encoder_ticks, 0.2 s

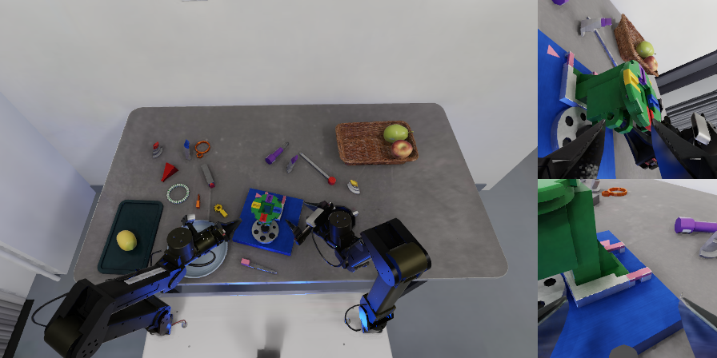R joints 21 97 17 61 -21 -9, 322 -109 67, 67 67 -33, 71 -71 1, 84. L joints -30 67 12 44 19 -58, 256 83 146, 62 -75 -21, -22 -43 88, 34. Camera -121 -34 986, 53 2 -85, -1 -100 -3
2286,3146,2242,2742,1804,1940,84,1703,2809,2181,2548,2265,1385,34

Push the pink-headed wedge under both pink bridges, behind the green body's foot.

2286,3146,2242,2742,1804,1940,85,1727,2708,2204,2319,2298,1527,34
